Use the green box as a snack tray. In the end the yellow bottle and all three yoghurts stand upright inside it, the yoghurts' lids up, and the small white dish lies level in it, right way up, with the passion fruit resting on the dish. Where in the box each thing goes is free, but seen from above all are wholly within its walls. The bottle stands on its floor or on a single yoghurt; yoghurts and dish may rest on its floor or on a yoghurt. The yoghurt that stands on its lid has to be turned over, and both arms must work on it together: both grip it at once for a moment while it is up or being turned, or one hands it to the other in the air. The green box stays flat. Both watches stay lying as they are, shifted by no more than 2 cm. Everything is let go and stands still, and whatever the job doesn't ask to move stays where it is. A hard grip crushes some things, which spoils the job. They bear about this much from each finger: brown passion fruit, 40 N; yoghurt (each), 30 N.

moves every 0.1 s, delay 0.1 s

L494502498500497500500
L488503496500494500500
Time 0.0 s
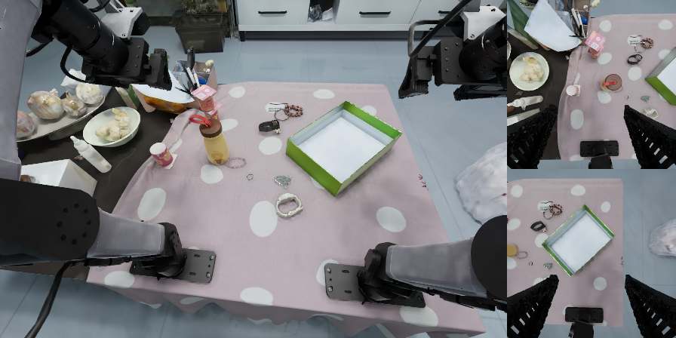C555 R578565334502589546599503490094 L444564350507587549599500486094

L471508490500485500500
L456510485501477500500
L443511480503469500500
L435510478504465501500
L432510479505463502500
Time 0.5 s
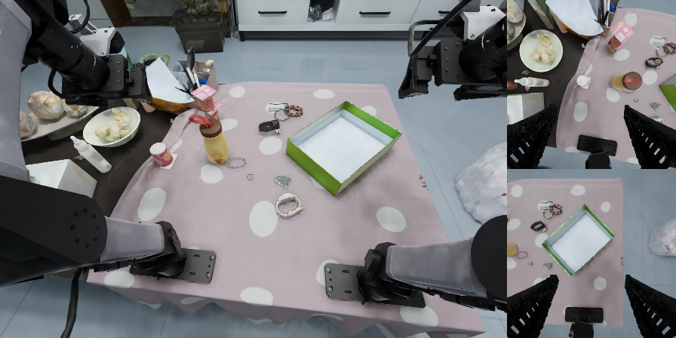C555 R578565334502589546599503490094 L429570344496589545599499512094

L430511480504462502500
L430512480504462503500
L429512480504462503500
L428513480504462503500
L427515482503461503500
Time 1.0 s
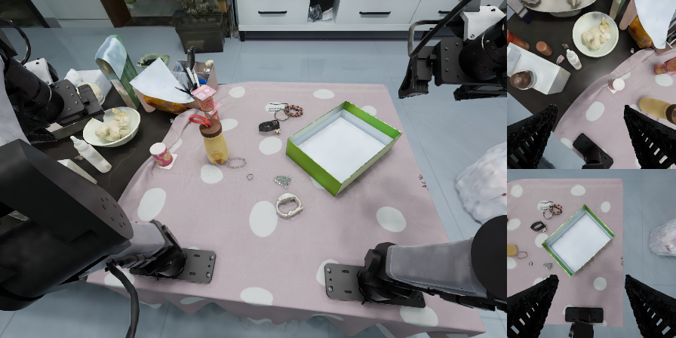C555 R578565334502589546599503490094 L401577333473589537580500559094

L425517482502461503500
L425517481502460503500
L424516478502460504500
L423515477502459504500
L427509479503461506500
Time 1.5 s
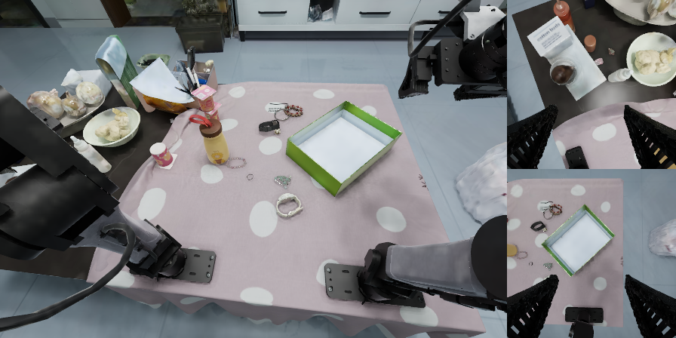C555 R578565334502589546599503490094 L374588323460590517542501591094

L430503482503464507500
L446496486503472508500
L459493490503478507500
L476491493502486506500
L484490496501491505500
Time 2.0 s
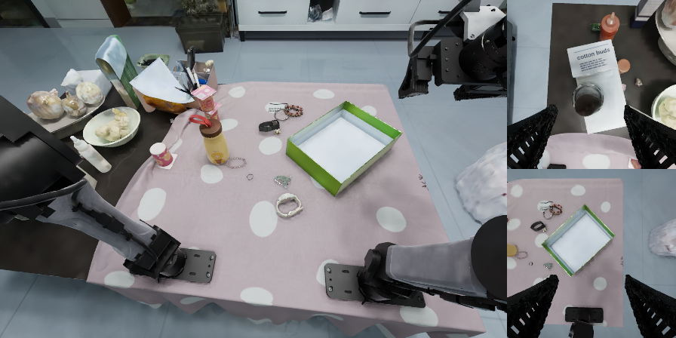C555 R578565334502589546599503490094 L354593317455590502507501600094

L489491497501495504500
L490492498501496504500
L491493498500497504500
L491493498500497504500
L491494498500497503500
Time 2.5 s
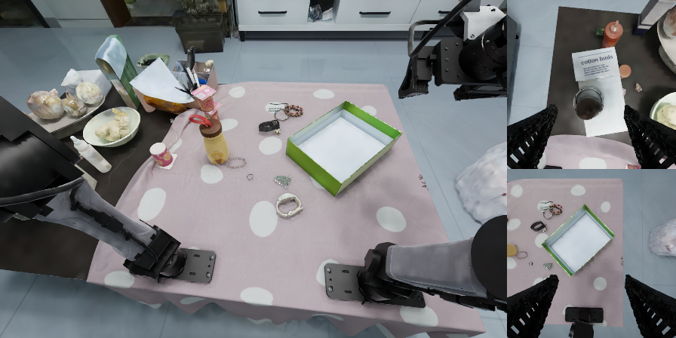C555 R578565334502589546599503490094 L352592317453588500502501600094

L494496499
L497498499
hold
hold
hold
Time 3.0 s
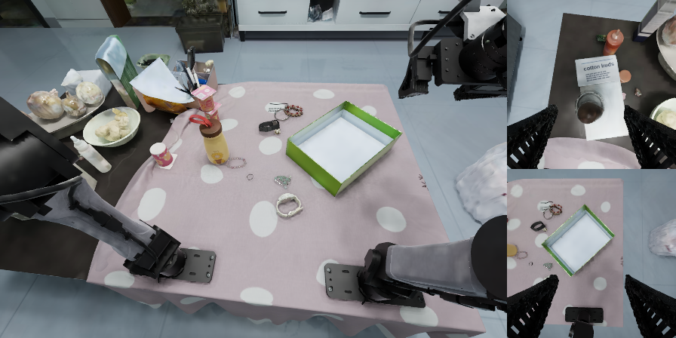C555 R578565334502589546599503490094 L351591316451587499500501600094

L502502500
L504503499
L506505499
L509508498
L510519497
L510526497
L508529498
L505527500502501503500
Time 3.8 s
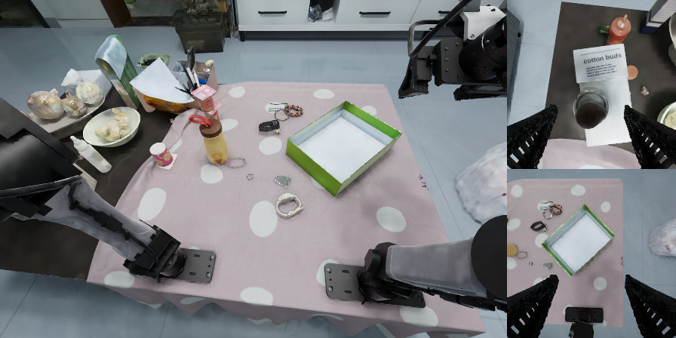C555 R578565334502589546599503490094 L352599316454589497499503600094

L503521501503501504500
L502515501503501504500
L501507501503501505500
L502504501502501504500
L505504499501501502495
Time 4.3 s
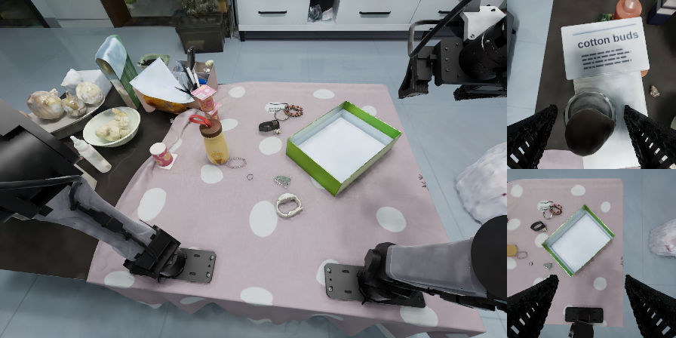C555 R578565334502589546599503490094 L352608316452588499499501600094

L507504498500501500495
L508504497500501499493
L509504496499501499495
L510504496
L510504496
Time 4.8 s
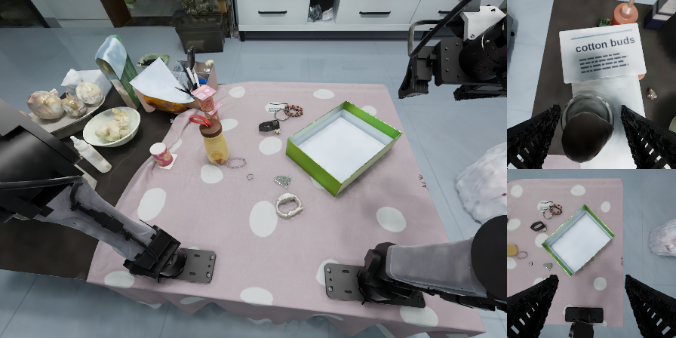C555 R578565334502589546599503490094 L351608317450587500499500600086

L510504496499501498495
L509504497499501497495
L507504498499501497493
L506504498498501497493
L506504498498501497493
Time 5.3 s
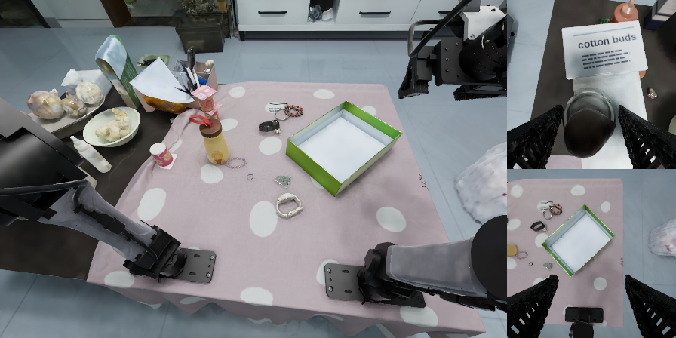C555 R578565334502589546599503490094 L352609316449586500499499600077

L505504498498501497493
L504504499499501498493
L503503499499501498493
L503499499499501498493
L503494499499501499493
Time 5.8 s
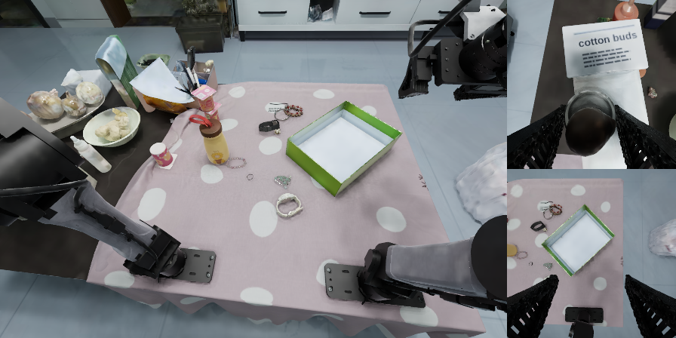C555 R578565334502589546599503490094 L352609316450586500499499600067

L504483500499501499495
L506472500499501499495
L515469502500504500506
L521468506502507503500
L535471511504512506500
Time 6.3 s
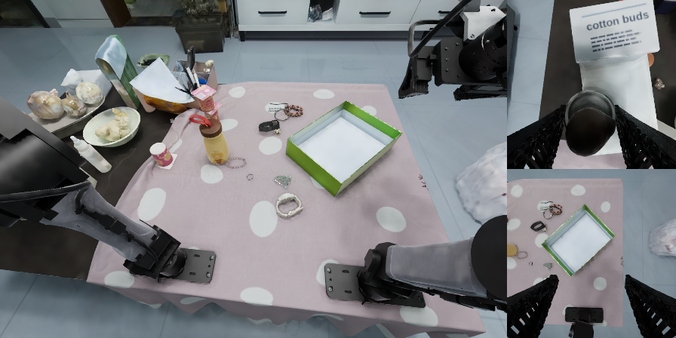C555 R578565334502589546599503490094 L358607313456590497501504600067

L548479514505515506500
L559489514504517504500
L560492517505518503500
L561493518505519504500
L561493517506518504500
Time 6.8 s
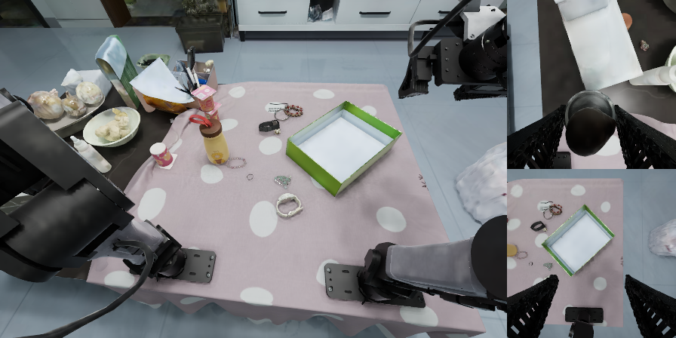C555 R578565334502589546599503490094 L382604316455589506522505597067

L562494516506517503500
L562494515506515503500
L561495514505514502500
L561496512505512502500
L560496511505510502500
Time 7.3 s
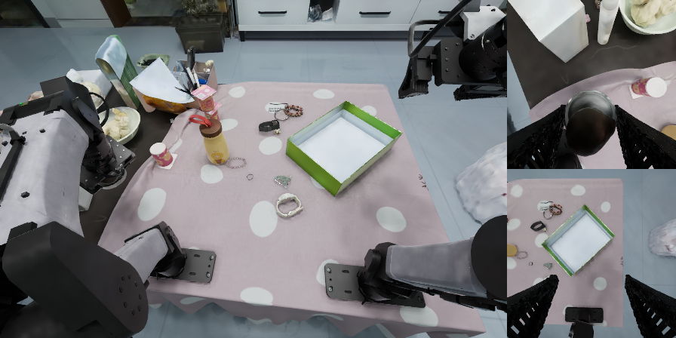C555 R578565334502589546599503490094 L412605321460589522553503585067

L560496511505508502500
L559496513506506502500
L558497515506505501500
L558497518507504501500
L560495523507504500500
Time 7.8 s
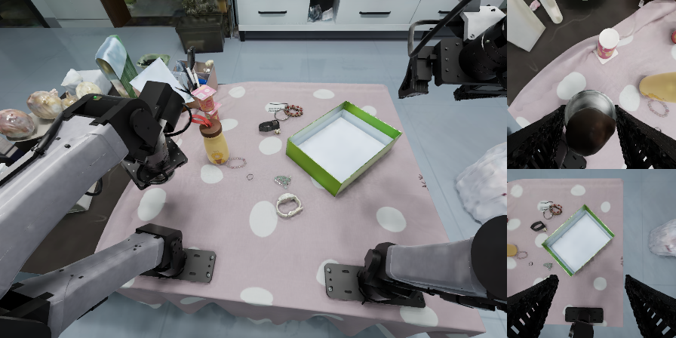C555 R578565334502589546599503490094 L441607325467589531576505565067

L563491528509505498500
L566488532511506497500
L569488534512507495500
L573490537511509494500
L576491540511510493500
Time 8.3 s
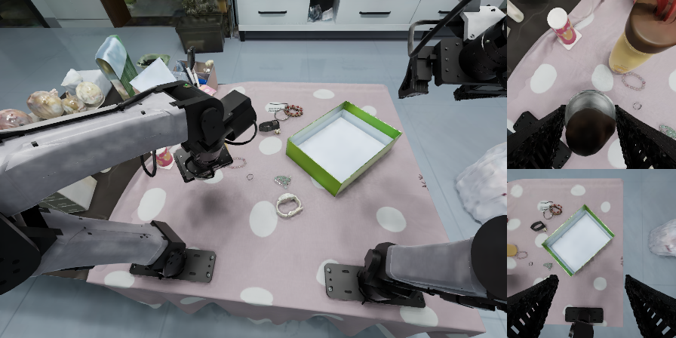C555 R578565334502589546599503490094 L466609330470589534587510549067

L578491541510512493500
L580492542510513493500
L581492542509515493500
L582493542508516493500
L583493542507518493500
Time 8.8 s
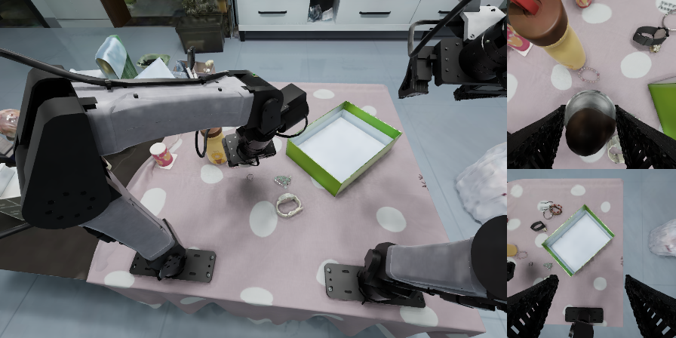C555 R578565334502589546599503490094 L493611340479589541594508532067

L584494542507519493500
L585495540506519493500
L586496538505520493500
L586497537504520494500
L584498535503520494500
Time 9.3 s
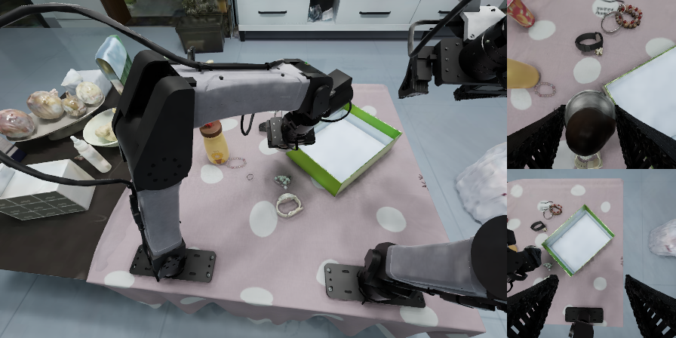C555 R578565334502589546599503490094 L520612353489588546599507510067

L581498533503520494500
L568499526502518495500
L558499521501516496500
L542499514501512497500
L533500509500509498500
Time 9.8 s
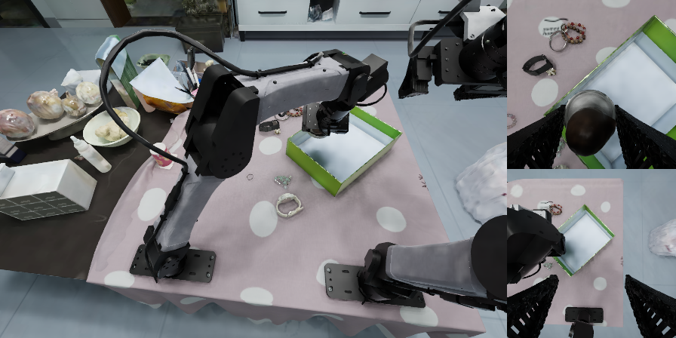C555 R578565334502589546599503490094 L545613365503587548599503489067

L522500504500506498500
L518500503501504497500
L514500502501503497500
L514500503501502496500
L515500503501501496500
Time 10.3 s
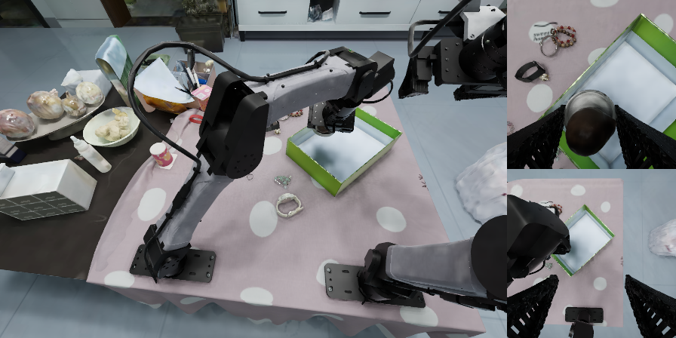C555 R578565334502589546599503490094 L548613366503588547599505484067

L515499503501501495500
L514499503502501496500
L510499503501501496500
L509498504502500496500
L507497505502500497500
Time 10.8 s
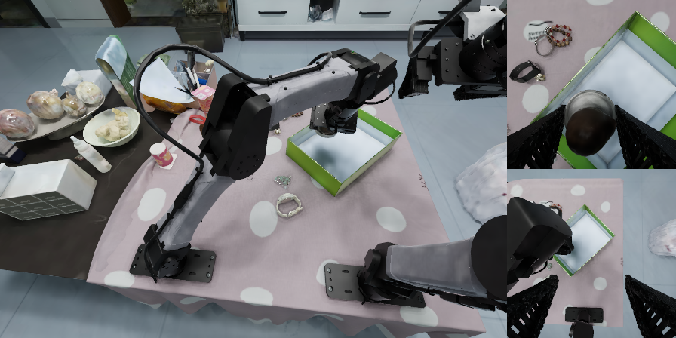C555 R578565334502589546599503490094 L550614365505588547598504483067

L505497504502500498500
L503498503
hold
hold
hold
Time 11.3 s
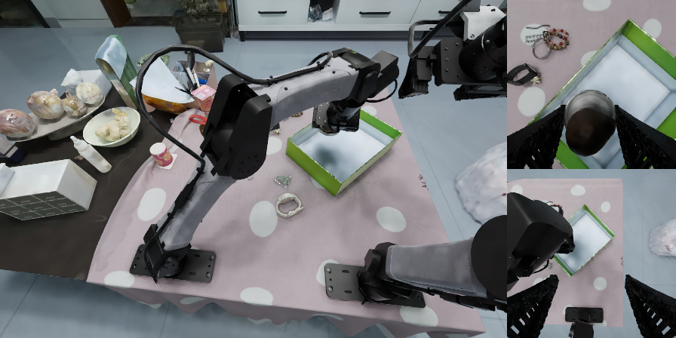C555 R578565334502589546599503490094 L552613366507587548598501482067

hold
L500505500
L500509500
L502522500
L502536500
L501548499
L502552500
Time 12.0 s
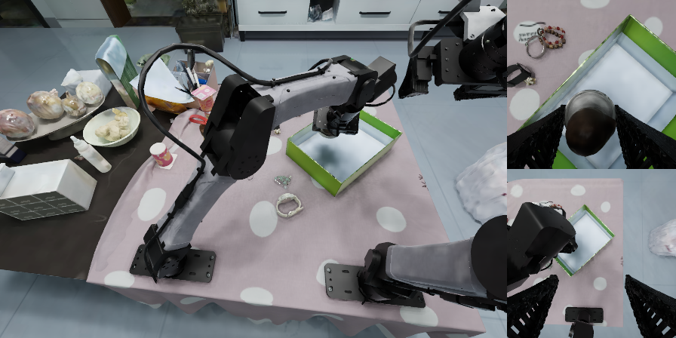C555 R578565334502589546599503490094 L553618367508587548598501482067

L501544500
L500535500
L499524500
L498518499
L498512499
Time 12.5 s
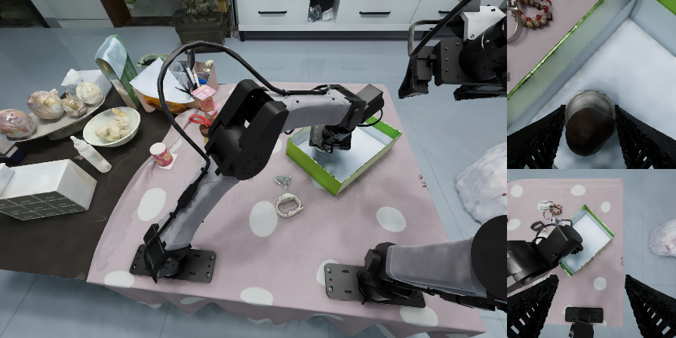C555 R578565334502589546599503490094 L553632367508588548598501482067

L496509498
L496506498
L495506497
L494506497
L494506497
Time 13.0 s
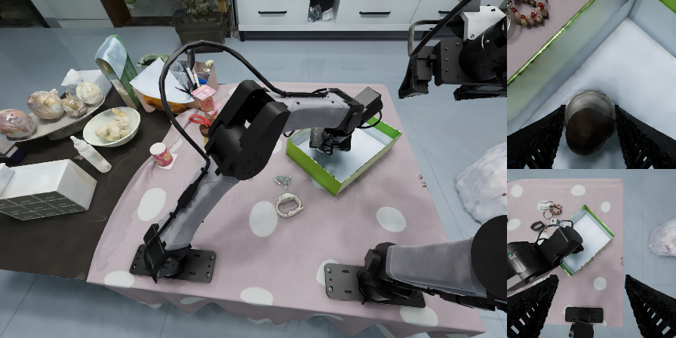C555 R578565334502589546599503490094 L554634367509587548598500482067

L494507497
L496506499
L498504500
L499502501
L499503501
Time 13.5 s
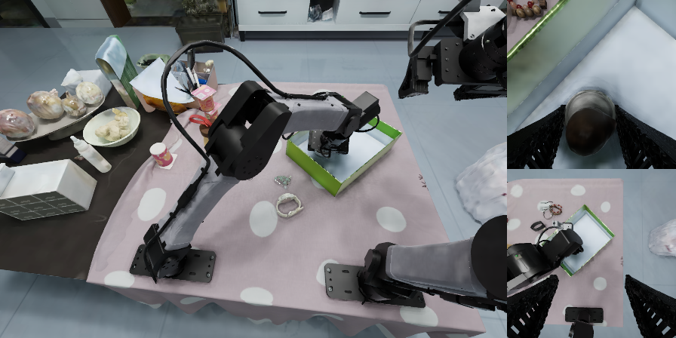C555 R578565334502589546599503490094 L553636366508588548598501482067

L498504501
L498505500500499500514
L497505500500499501513
L497505499500499501507
L496505499
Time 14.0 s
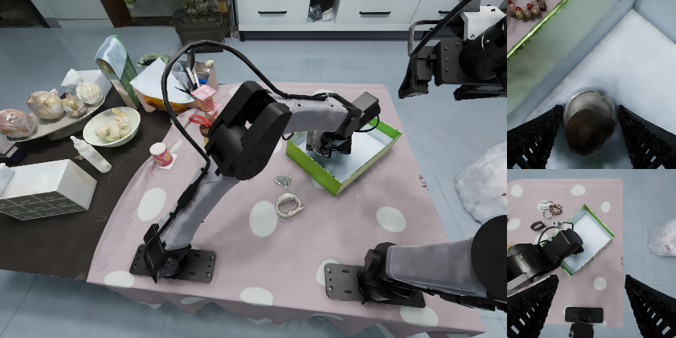C555 R578565334502589546599503490094 L553636367509587549598500482079

L496497499
L496489499
L496466499
L496443498
L487423492
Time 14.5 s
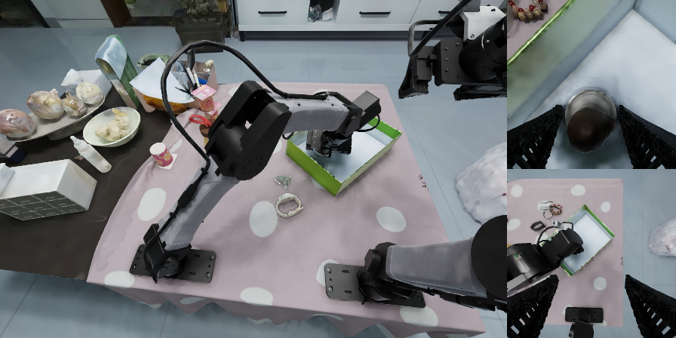C555 R578565334502589546599503490094 L553633367508587548598501482079

L475416483
L450432464498498502500
L435444453
L425464445
L428477448501496498500
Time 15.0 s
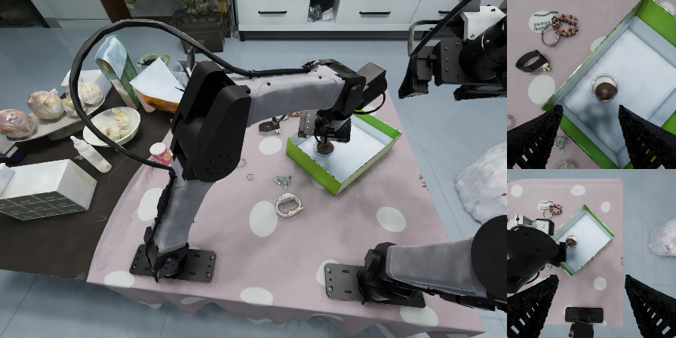C555 R578565334502589546599503490094 L539613356506588547598504481079

L434485453503496496500
L437487456503495495500
L433486464504495494500
L429486471504495493500
L423488481504495494505
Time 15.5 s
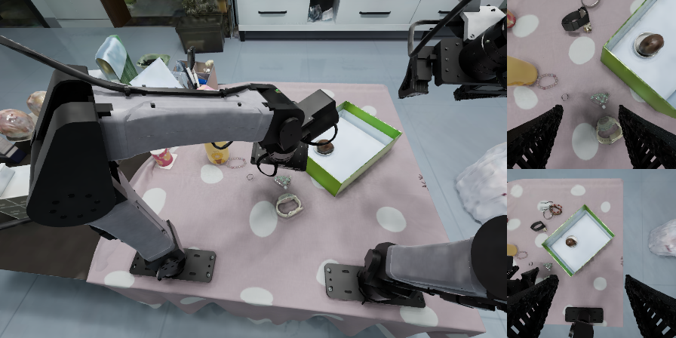C555 R578565334502589546599503490094 L509612335503589546598505482079

L419491490503495496505
L418494501502496497500
L419498505
L421500512498503500500
L426501516498507500500
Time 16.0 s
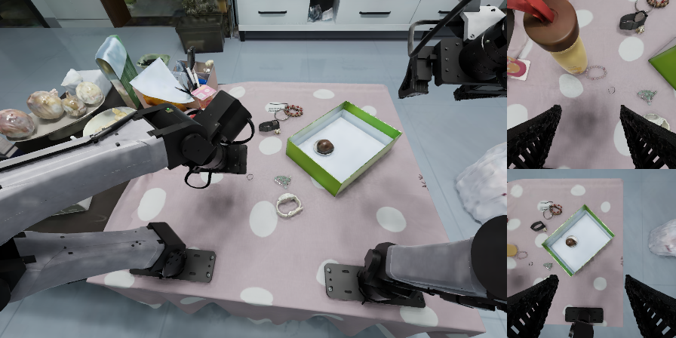C555 R578565334502589546599503490094 L473610334500586550600501497083

L433502523498510499500
L440501529500514498500
L446499537502516497500
L448496545504517497500
L451487552508516497500
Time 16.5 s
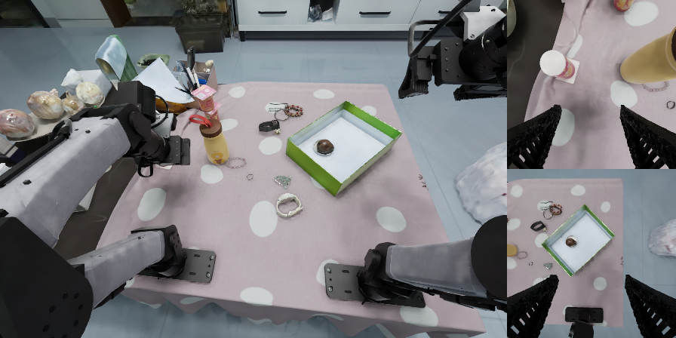C555 R578565334502589546599503490094 L438616342496591541600502504083

L452479555512514498500
L466478546512512498505
L478481534511510498505
L493483521509508498500
L499484515508506498500
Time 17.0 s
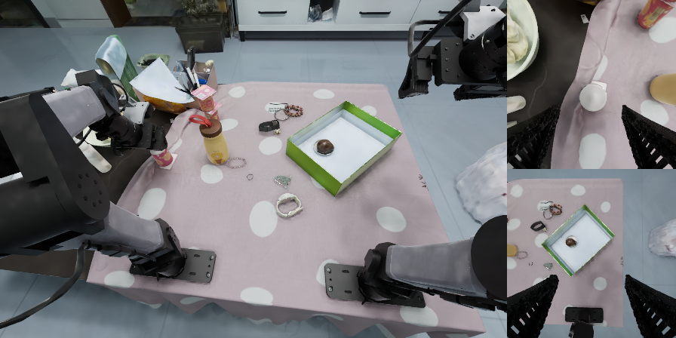C555 R578565334502589546599503490094 L421616355501590543600501496088

L502484512507505498500
L502484511507503497500
L501484511506503497500
L501484511506502497500
L501488508505502498500
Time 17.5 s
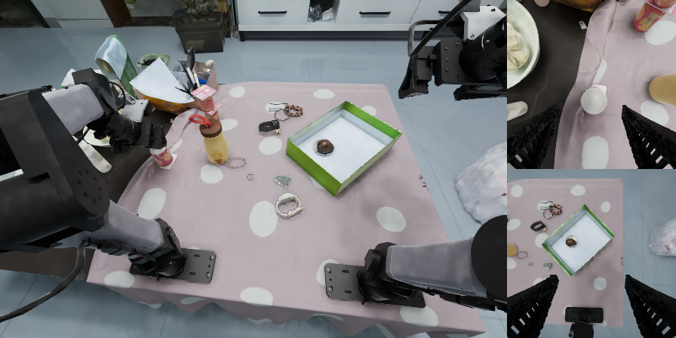C555 R578565334502589546599503490094 L420615357502589545600501493088

L502494503502501498500
L502498500
hold
hold
hold
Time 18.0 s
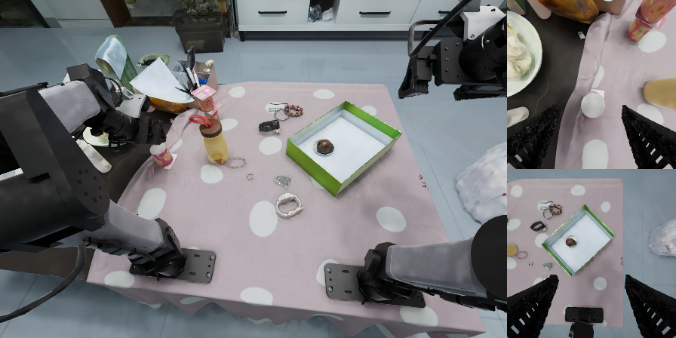C555 R578565334502589546599503490094 L421613359505588548600499492088

hold
L501502499
L503504499
L504510500
L505515501
L503527501500499500495
L504540500499499500495
L504542498498499500494
L503537499
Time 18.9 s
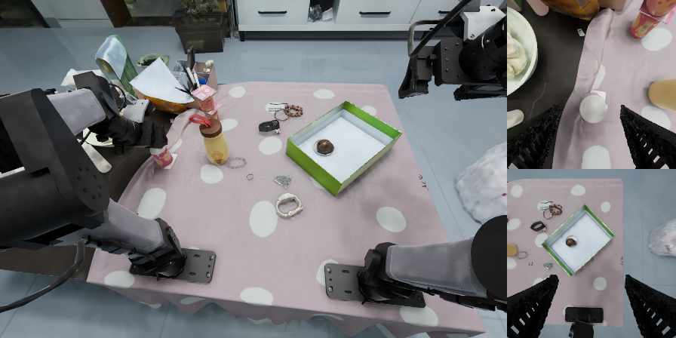C555 R578565334502589546599503490094 L421618359505587548600499491083

L502525500
L501520500
L502516499500499501495
L502514498499499500495
L503513496498499500493
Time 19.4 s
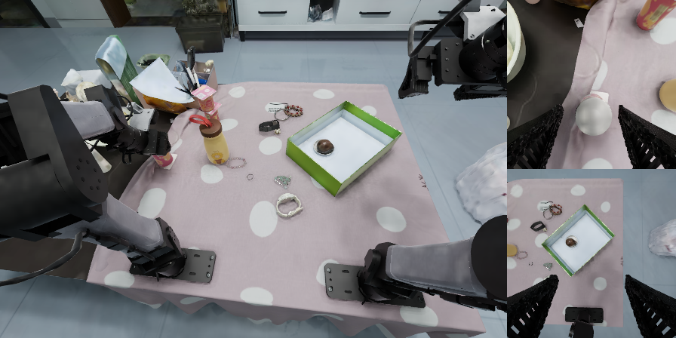C555 R578565334502589546599503490094 L421624360505587550600500491078

L503513495498499500493
L504514495497499499493
L504514494497499499493
L503512495497499499493
L502506497499499500493
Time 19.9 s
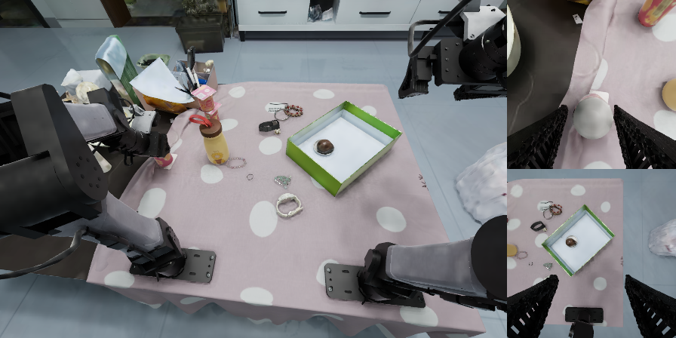C555 R578565334502589546599503490094 L422626359505587549600499491065

L500502500500499501493
L499501500500499501493
L499500500500499501493
L499500499500499500493
L500493499499500500493
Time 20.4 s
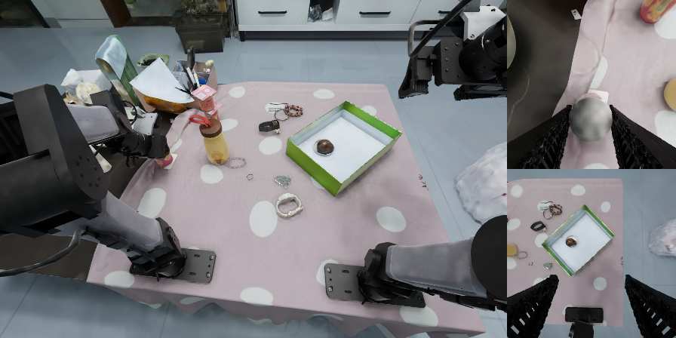C555 R578565334502589546599503490094 L422628359505587549600499492052

L500486499500500500493
L501466501500500500493
L503446502500500500495
L515429516507496494495
L527422527515493487506
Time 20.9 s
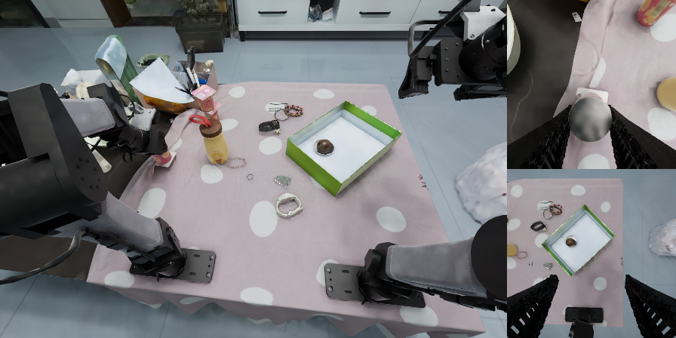C555 R578565334502589546599503490094 L422621360505588547600498493049

R497500503503502503500 L542429534517491478500
R493501506506504505500 L550435539518490471500
R483502515514508514500 L549440540517491469500
R473500522522512522500 L543441541518493470500
R463495531529513532500 L541440541518494467500
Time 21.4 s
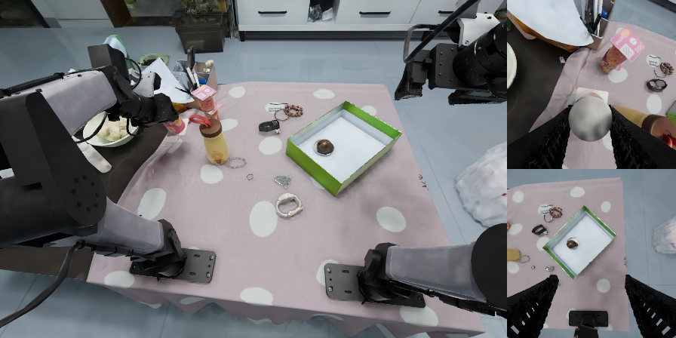C555 R577568336500587549598509484094 L437603372518577561597476502049

R458489539534513538500 L542439541518496464500
R456486545534510543500 L553439538517500459500
R454482548533506546500 L561437534516504455500
R453478549530501548500 L572437525513508453500
R453474548528496549500 L577439516510511451500
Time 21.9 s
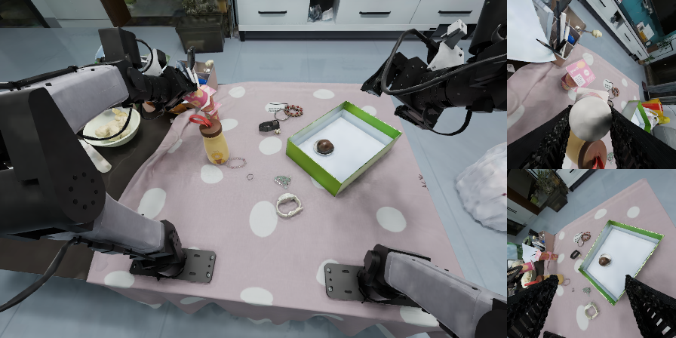C555 R562575346476563574580556478094 L455589384543555572577436504049

R452471545525490548500 L582447503504515452500
R452469542523486546500 L584454493500518454500
R451471539518480544500 L583457485497521458500
R451472535514476542500 L581458479497522461500
R454471529511474536500 L573460476497521467500
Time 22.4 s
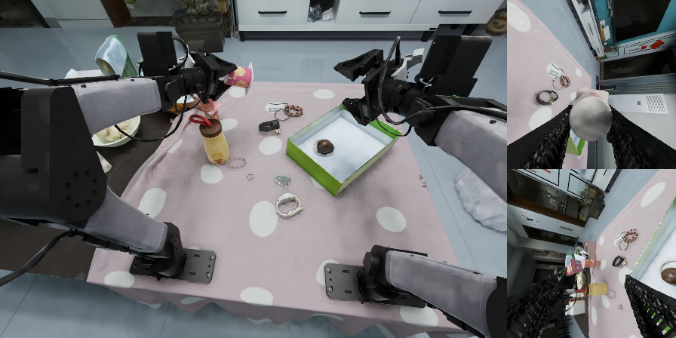C555 R546576363445526579536593494094 L488580383575526561532405500049

R456471522510473531500 L565463475497519472500
R465472511509477522500 L546467480500515479500
R473472504509481515500 L530471486502511484500
R483469498510487508500 L514476492504506490500
R488470497510491504500 L506479496505504493500
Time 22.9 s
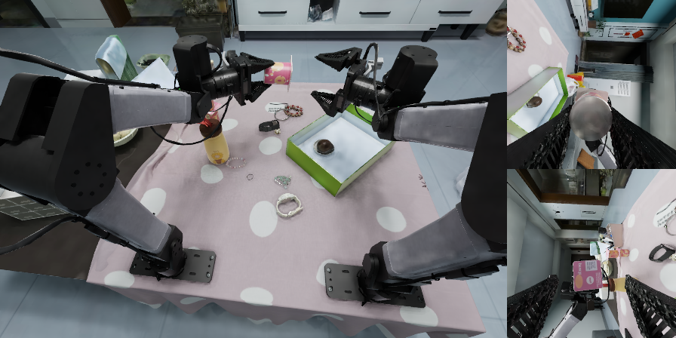C555 R534576373423503564503600499094 L510575376590508543505400507049

R491477497508494502500 L501482497506502496500
R493484498506495501500 L501485497506502497500
R494487499505496500500 L501487497506502498500
R494489500505497500500 L501487497507502498500
R495491500504498500500 L501488497506502498500
